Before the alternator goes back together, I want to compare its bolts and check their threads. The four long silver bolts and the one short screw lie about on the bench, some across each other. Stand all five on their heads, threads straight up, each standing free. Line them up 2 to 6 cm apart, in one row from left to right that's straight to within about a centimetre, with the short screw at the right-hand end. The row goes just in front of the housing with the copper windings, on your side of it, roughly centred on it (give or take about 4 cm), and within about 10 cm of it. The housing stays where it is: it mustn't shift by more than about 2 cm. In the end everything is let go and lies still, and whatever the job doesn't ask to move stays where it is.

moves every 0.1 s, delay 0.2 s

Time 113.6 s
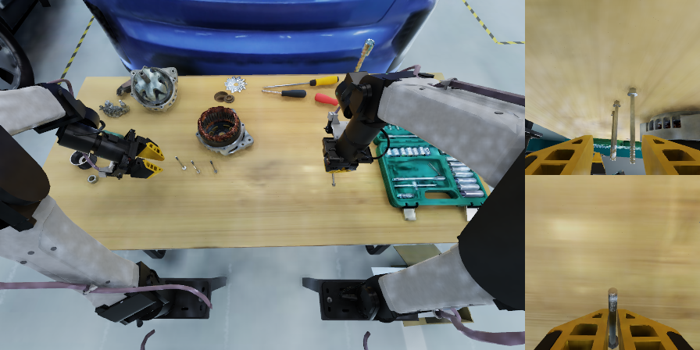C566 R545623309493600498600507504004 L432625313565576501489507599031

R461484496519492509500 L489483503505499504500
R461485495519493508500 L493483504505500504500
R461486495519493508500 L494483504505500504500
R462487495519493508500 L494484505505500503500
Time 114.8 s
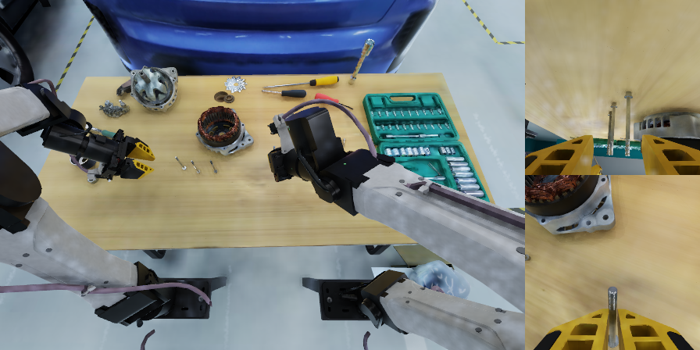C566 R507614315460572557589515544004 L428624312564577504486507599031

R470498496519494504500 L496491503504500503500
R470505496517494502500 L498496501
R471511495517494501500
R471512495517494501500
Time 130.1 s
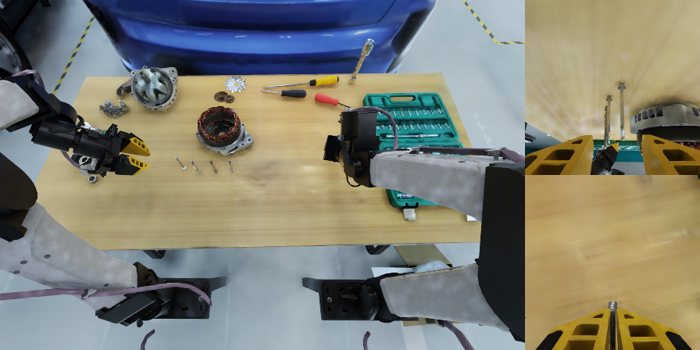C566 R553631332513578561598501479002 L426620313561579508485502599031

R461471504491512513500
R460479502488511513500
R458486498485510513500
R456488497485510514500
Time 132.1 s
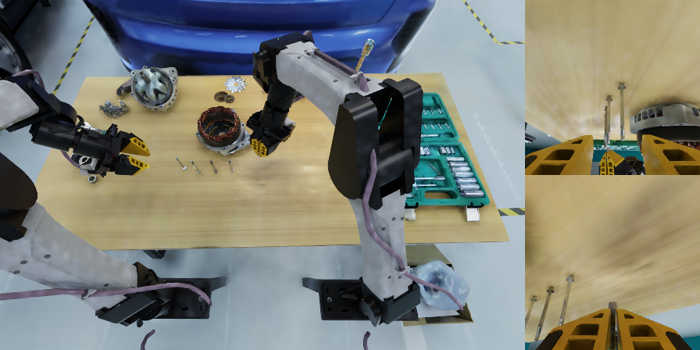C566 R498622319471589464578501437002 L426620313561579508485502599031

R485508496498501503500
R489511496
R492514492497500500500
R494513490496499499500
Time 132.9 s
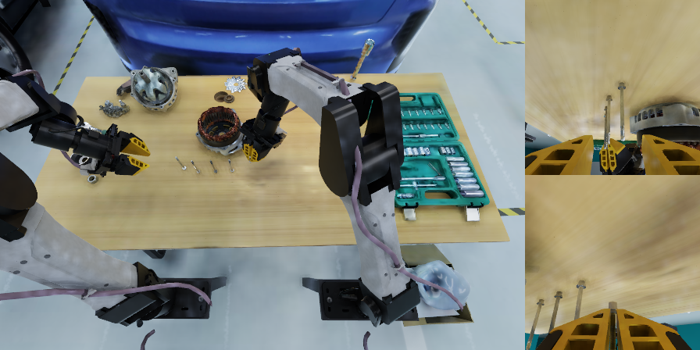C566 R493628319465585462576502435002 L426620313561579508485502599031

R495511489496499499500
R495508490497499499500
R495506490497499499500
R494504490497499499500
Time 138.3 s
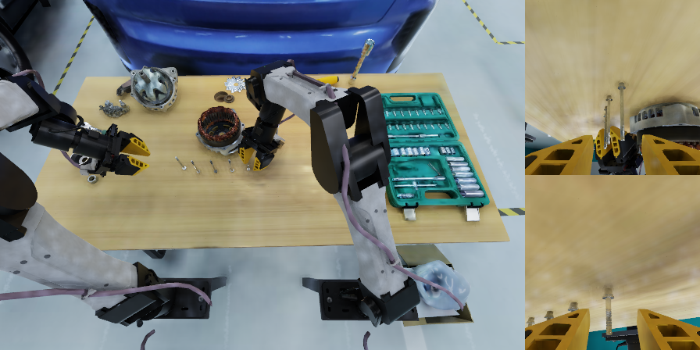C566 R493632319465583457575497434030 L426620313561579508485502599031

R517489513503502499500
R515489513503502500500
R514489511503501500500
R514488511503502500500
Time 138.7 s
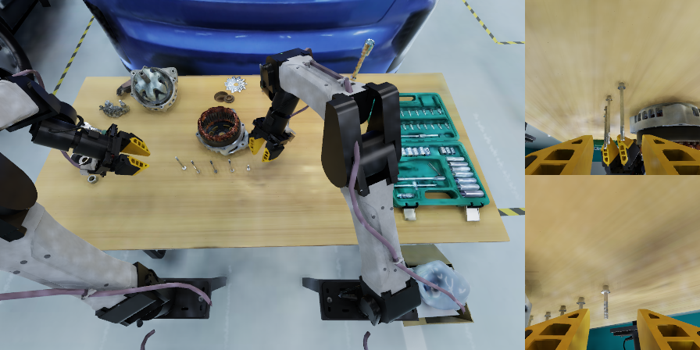C566 R499630323463583459571497430030 L426620313561579508485502599031

R514489511504502500500
R510490508504500500500
R509490507503500500500
R509489508503501500500
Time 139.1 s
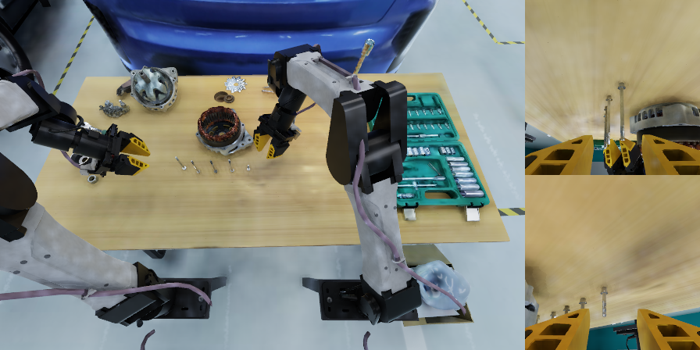C566 R502629325462583460568497427030 L426620313561579508485502599031

R511489509504501500500
R511490510504502500500
R510490508504501500500
R507490507504501500500
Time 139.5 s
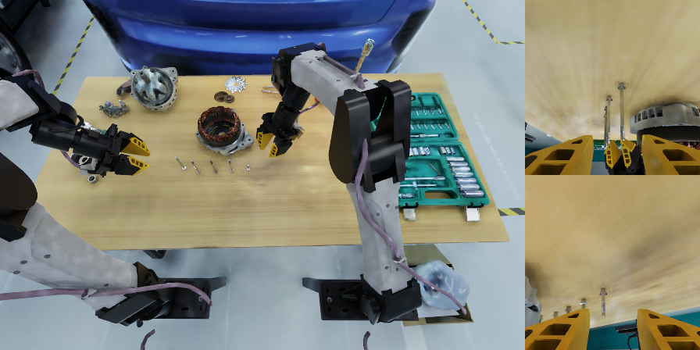C566 R504629326461583460567496426030 L426620313561579508485502599031

R505490505504500500500
R504490504504500500500
R504490504503499500500
R504490503503499499500
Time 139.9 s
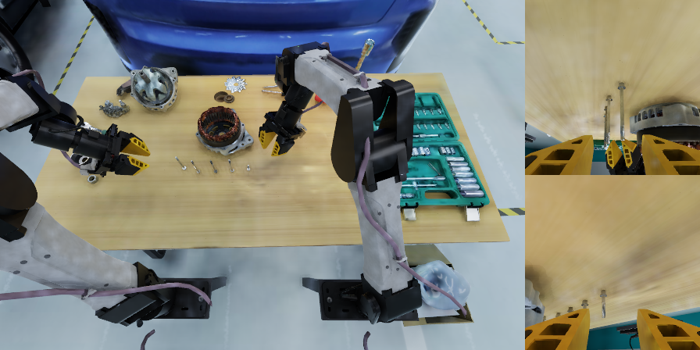C566 R505629326460583461566496425030 L426620313561579508485502599031

R503490505504499500500
R503490505504499500500
R503490505504500500500
R504490505504500500500
R503490505504499500500
R503490504504499500500
R504490505504500500500
R504490505504500500500
R504490504504499500500
R504490504504499500500
R504490504504500500500
R504490505504500500500
R504490504503499499500
R504490504503499499500
R503490505504499500500
R503491505504500500500
R504491504504499500500
R504491504503499500500
R504491503503499500500
R503491504504500500500
R504491504504500500500 L505503501
R504491503503499500500 L510506502
R504491502 L519511503500501499500
R504491504503500500500 L528513502
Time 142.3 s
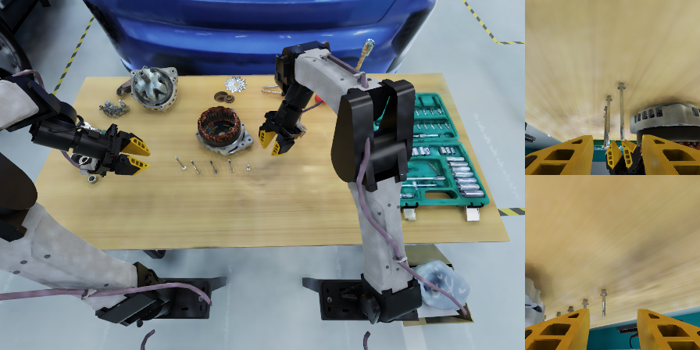C566 R505628327460583461566496425030 L426621314561579509485500599031

R504491504504500500500 L534513503499501497500
R503491504504499500500 L534511502499500497500
R504491503503499499500 L526506501499499497500
R504491503503500499500 L523505500498499497500
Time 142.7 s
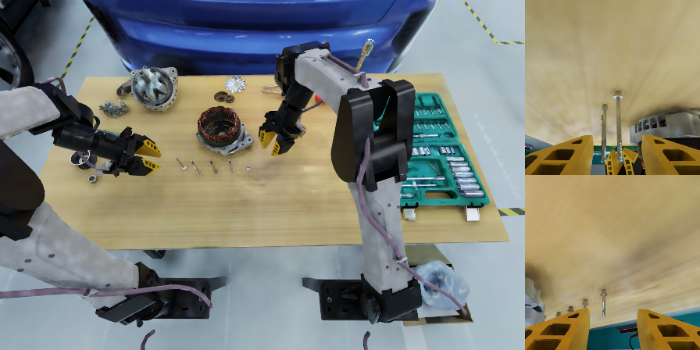C566 R505628327460583461566496425030 L432626315560579508487500599031

R504491504504500500500 L520504501499499497500
R504491504504499500500 L520505500499500497500
R504491503503499499500 L517503499498500497500
R504491503503499499500 L515502499
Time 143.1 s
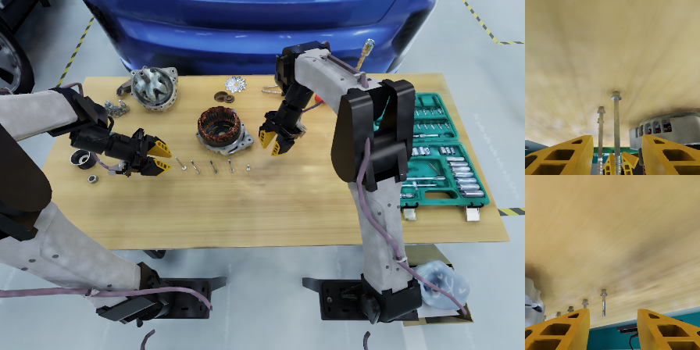C566 R505628327460583461566496425030 L438629317561579508487500599031

R504491504504499500500 L515503499
R504491504504500500500 L516504499
R504491504503500500500 L515503497
R504491503 L514503498
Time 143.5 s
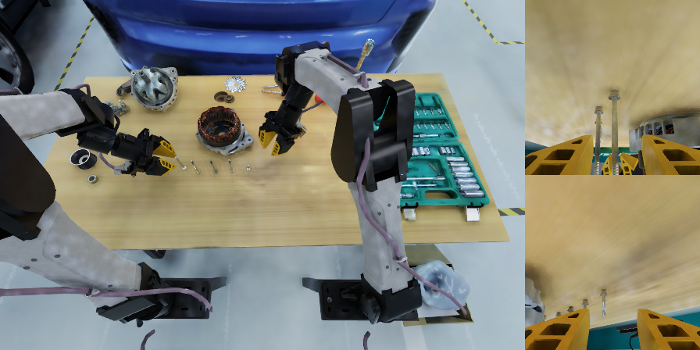C566 R505628327460583461566496425030 L440629317561579508486500599031

R504491504503499500500 L514503498
R503491504504499500500 L513502498
R503491504504500500500 L511501497
R504491504504500500500 L509500497
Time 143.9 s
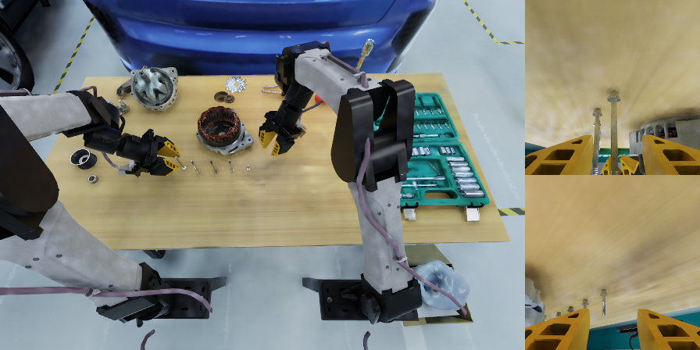C566 R505628327460583461566496425030 L442631318561579508486501599031

R504491503503499499500 L508500497
R504491502 L508500497
R504491504503500500500 L508500497
R504491504504500500500 L508500497
R504491504504499500500 L508500497
R504491503503499499500 L507499498
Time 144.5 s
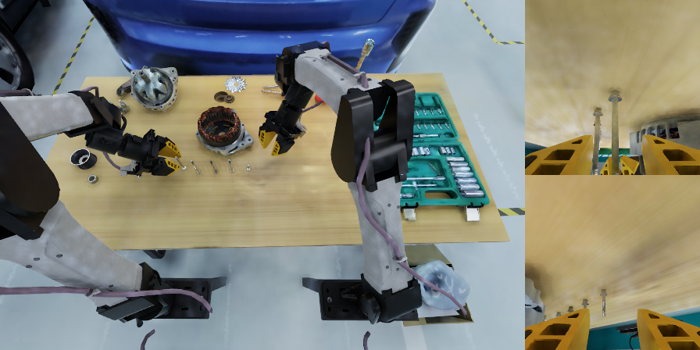C566 R505628327460583461566496425030 L442631318562578508486501599031

R504491503 L504499499
R503491504504500500500 L502499500
R503491504504500500500
R504491503503500500500
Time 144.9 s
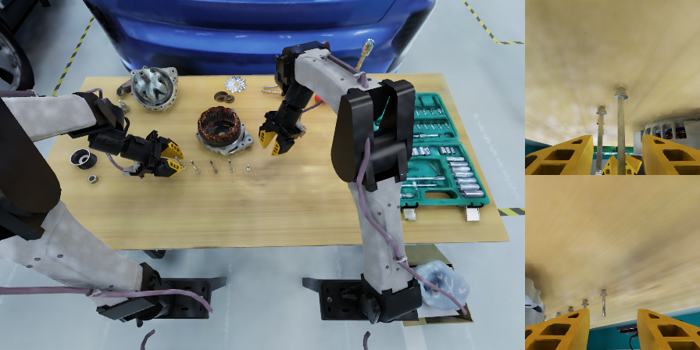C566 R505628327460583461566496425030 L444631317563578507487502599031

R504491502
R504491503
R504491503503499500500
R504491503503499500500
R503491504504500500500
R503491504504500500500
R504491503503499500500
R504491502
R504491504503500500500
R504491504503500500500
R503491504504499500500
R503491504504499500500
R503491504503500500500 L500500501
R504491504503500500500 L500500502
R504491504504499500500 L500500502
R503491504503499500500 L499500502
R504491504503500500500 L499500502501500500495
R503491504504500500500 L499500502501500500495
R503491504504499500500 L499500502500500500492
R504491503503499500500 L499500501500500500492
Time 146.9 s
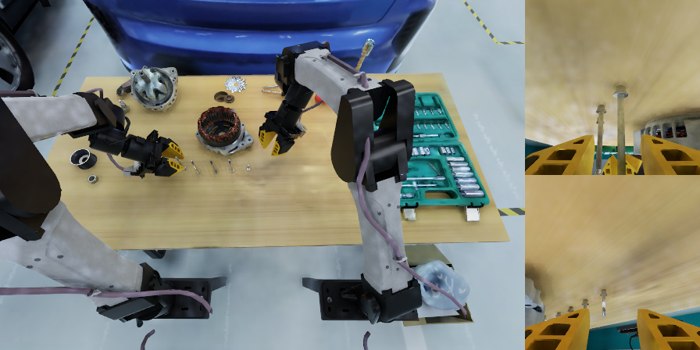C566 R505628327460583461566496425030 L444631317563577507487501599027

R504491503503500500500 L499500501500500500492
R503491504504500500500 L499500501500500500492
R504491504503499500500 L499500501500500500492
R504491502 L499500501500500500494
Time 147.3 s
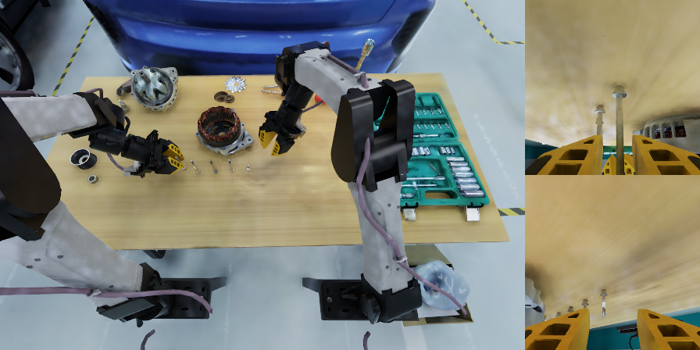C566 R505628327460583461566496425030 L444631317563577507487501599015

R503491504504499500500 L499500501500500500495
R503491504504499500500 L499500501500500500495
R504491504503500500500 L499500501500500500495
R504491504503500500500
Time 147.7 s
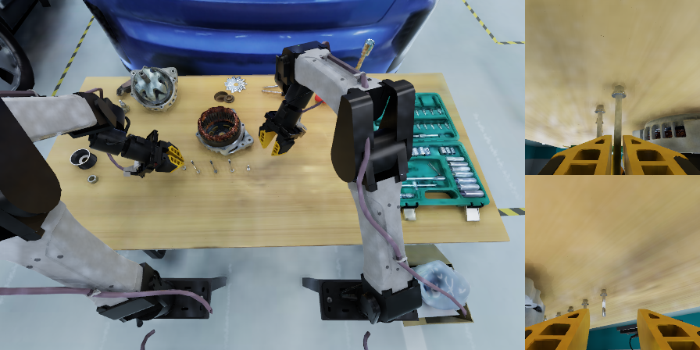C566 R505628327460583461566496425030 L444631317563577507487501599004

R503491504504499500500 L499500502
R503491504504499500500 L499500502
R504491504503500500500 L499497502500500501506
R504491504503500500500 L499494502
R503491504503499500500 L499493500
R503491504503499500500 L499491498
R503491504504500500500 L499492495
R503491504504500500500 L498494493
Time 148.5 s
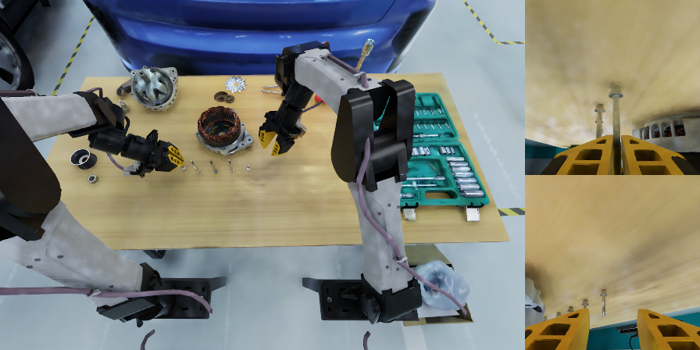C566 R505628327460583461566496425030 L444630317563577507487502599004

R504491504503500500500 L499497492
R504491502 L499502490
R504491503503499500500 L499506490
R503491504503499500500 L499507492
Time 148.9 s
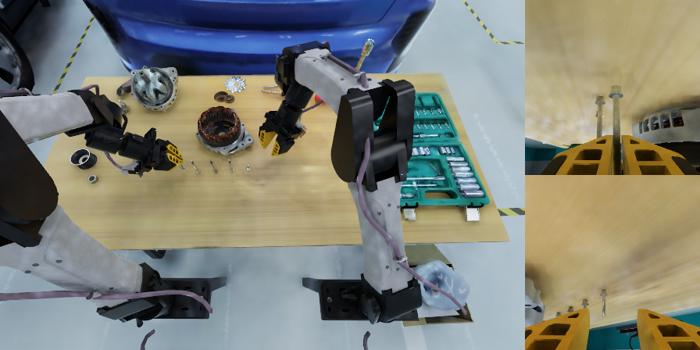C566 R505628327460583461566496425030 L444628317563578508487500599004

R503491504504500500500 L499507493
R503491504504500500500 L499506495
R504491504503499500500 L499506495
R504491502 L498506495
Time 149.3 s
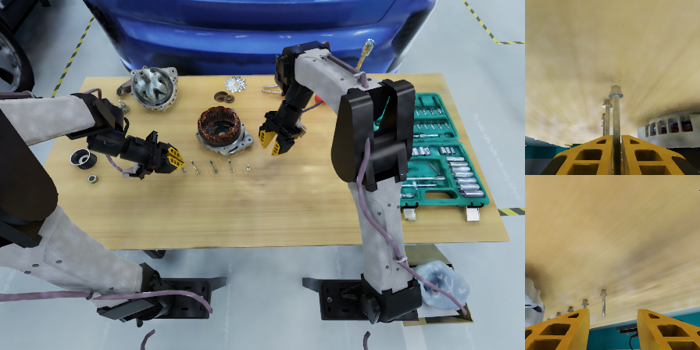C566 R505628327460583461566496425030 L445630315563577507487501599004

R503491504504500500500 L498505494
R503491504504500500500 L498505494
R504491503503499500500 L499505495
R504491502 L499505495
R504491504503500500500 L499504495
R503491504504500500500 L498504495
R503491504504499500500 L498504495
R504491503503499500500 L498504495
R504491503 L499504495
R503491504504500500500 L499504495
R503491504504500500500 L499504496
R504491503503500499500 L498504496
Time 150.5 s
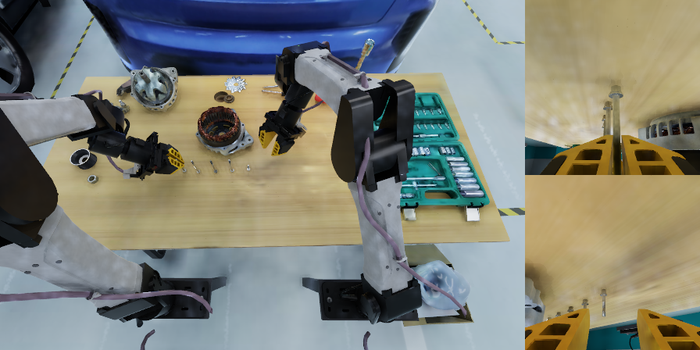C566 R505628327460583461566496425030 L445630315563577507487501599004

R504491502 L498504496
R504491503503499500500 L498503496
R503491504503499500500 L498503496
R503491504504499500500 L498503497
R503491504504500500500 L498503497
R504491504503500500500 L498503496
R504491503 L498503496
R504491503503499500500 L498503497
R503491504503499500500 L498503497
R503491504504500500500 L498503497
R503491504504500500500 L498503497
R504491503503500500500 L498503497
R504491502 L498504497
R504491503503499500500 L498505497
R504491503503499500500 L498505498
R503491504503499500500 L498505498
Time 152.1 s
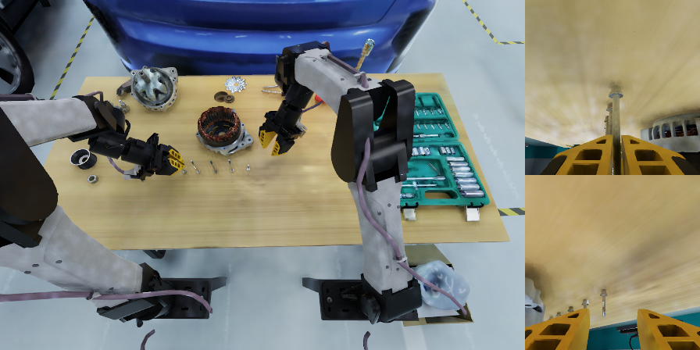C566 R505628327460583461566496425030 L445631315563577507487502599004

R503491504504500500500 L498505498
R503491504504500500500 L498505498
R504491504503500500500 L498505498500499501528
R504491502 L498505498500499501528
R504491503503499500500 L498503497499499500516
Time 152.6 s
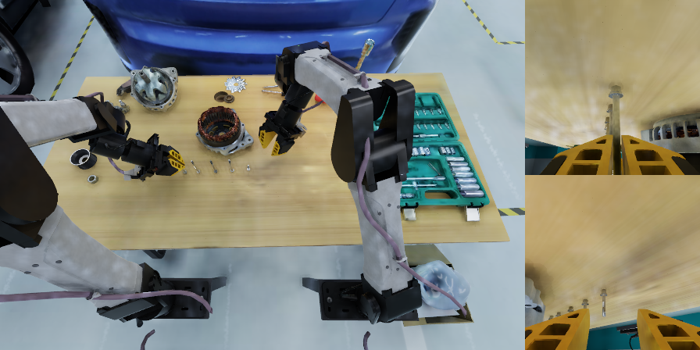C566 R505628327460583461566496425030 L445631315563577507487501599010

R504491504503499500500 L498501499
R503491504503500500500 L497501500
R503491504504500500500 L497501499
R503491504504499500500 L495498499
R504491503503499500500 L493495499
R504491503503500500500 L487489499
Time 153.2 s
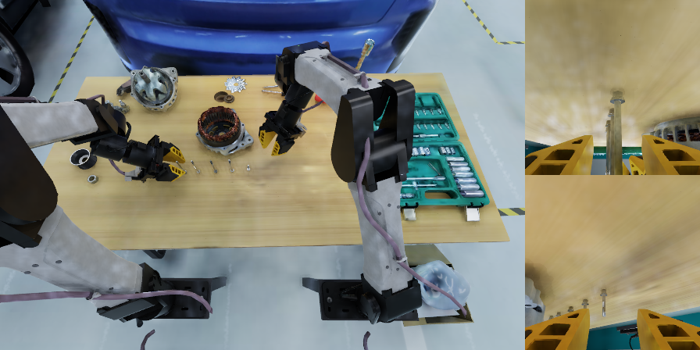C566 R505628327460583461566496425030 L445632314563577508487501599031

R503491504504500500500 L482484499
R504491504503499500500 L472478503502500502500
R504491502 L466475504504501503500
R503491504504500500500 L463476503504502503500
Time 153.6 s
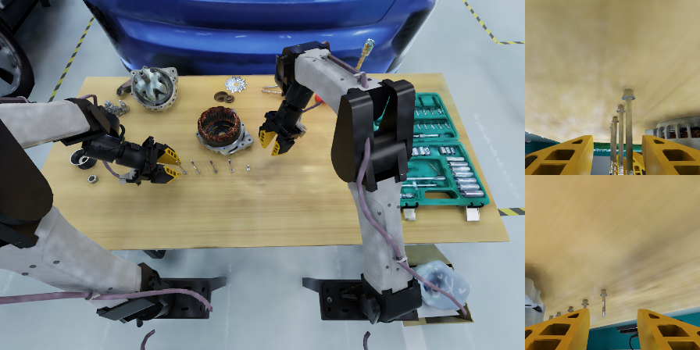C566 R505628327460583461566496425030 L441628312564576506485504599031

R503491504504500500500 L462478502504502503500
R504491503503499500500 L465483502503503503500
R504490502 L469488501502503502500
R503491504503500500500 L478495500500503502500
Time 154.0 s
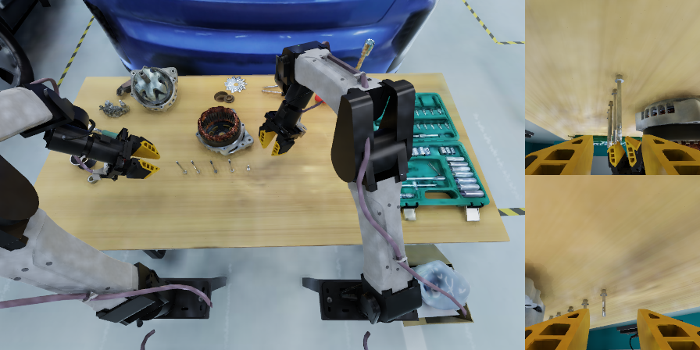C566 R505628327460583461566496425030 L431620312563577509484502599031

R503491504504500500500 L484499500
R503491504503499500500 L490502501
R504491503503499500500 L492503501
R503491504504500500500 L494504501
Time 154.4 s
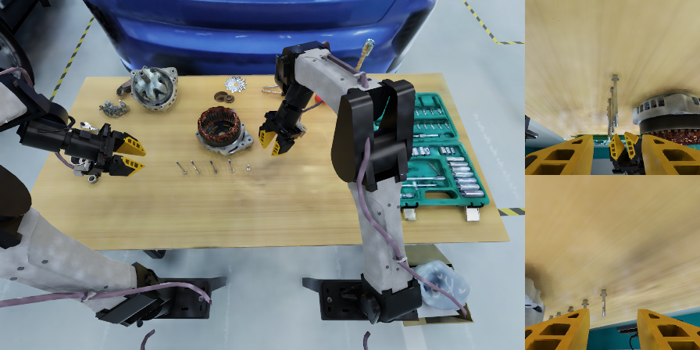C566 R505628327460583461566496425030 L426616311562578510486499599031

R503491504503500500500 L495504501
R504491503503499500500 L495504501
R504491504503499500500 L495504501
R503491504504500500500 L495504501
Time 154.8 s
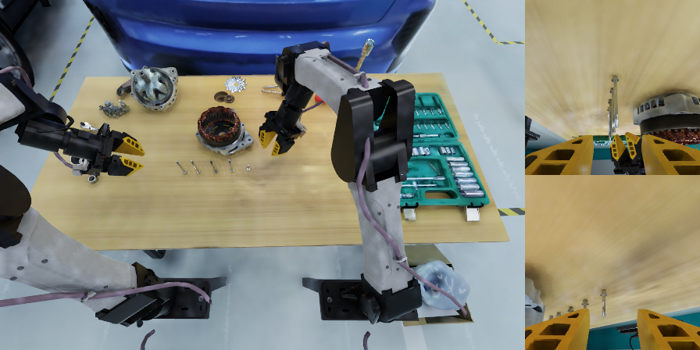C566 R505628327460583461566496425030 L425616311562578509487499599031

R503491504504500500500 L495504501
R504491503503499500500 L495504501
R504491502 L496504501
R504491504503500500500 L498502501
R503491504504500500500
R503491504504499500500
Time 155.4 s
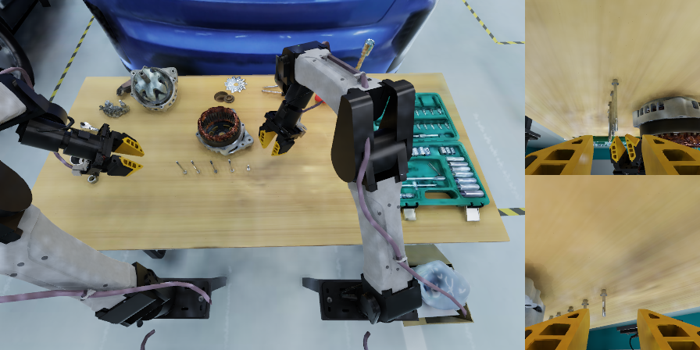C566 R505628327460583461566496425030 L424617312562578508487500599031

R504491503503499500500
R504491503
R503491504503500500500
R503491504503500500500
R503491504503499500500
R503491504504499500500
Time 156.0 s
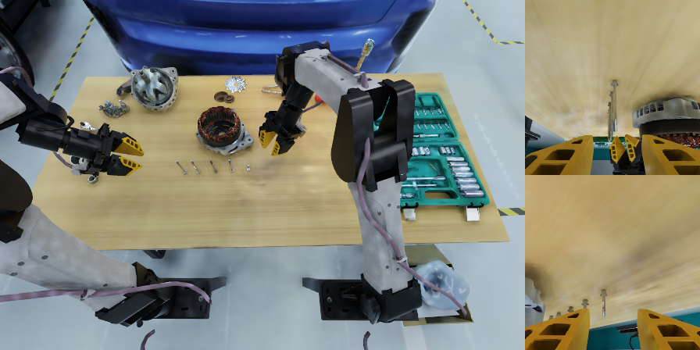C566 R505628327460583461566496425030 L424617312562578508487500599031

R503491504504500500500
R503491504503500500500
R504491503
R504491504503499500500
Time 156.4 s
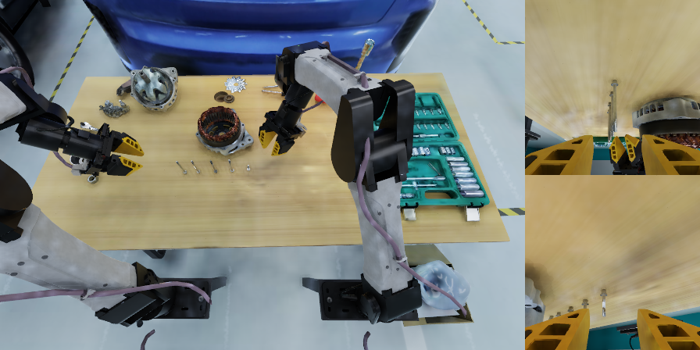C566 R505628327460583461566496425030 L424617312562578508487500599031

R503491504504499500500
R503491504504499500500
R503491504503500500500
R504491504503500500500
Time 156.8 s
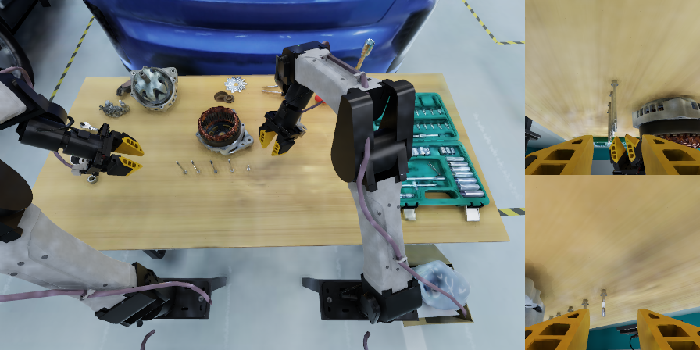C566 R505628327460583461566496425030 L424617312562578508487500599031

R503491504504499500500
R503491504504499500500
R503491504503500500500
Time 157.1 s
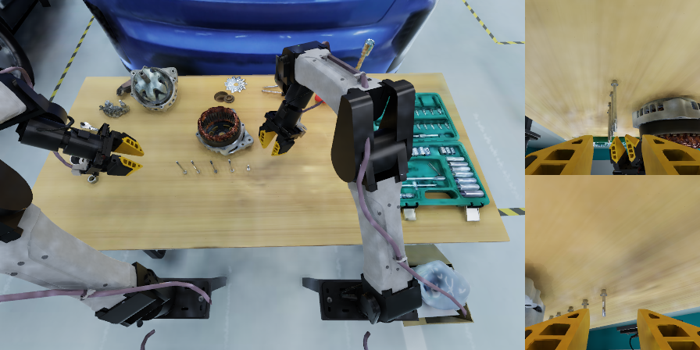C566 R505628327460583461566496425030 L424617312562578508487500599031

R504491504503500500500
R503491504503500500500
R503491504503499500500
R503491504504499500500
R503491504504500500500
done
